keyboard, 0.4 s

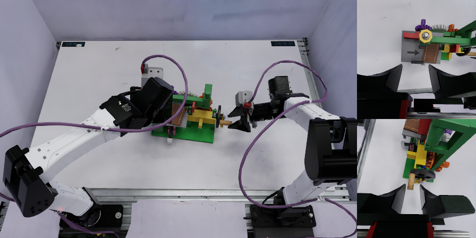R 162 845 456, -91 40 9, 5 -10 99, 38. L -92 749 444, 7 71 70, 100 -1 -10, 72. Camera 955, -2 88 48, 100 2 0

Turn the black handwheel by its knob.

R> d15 r14 s2
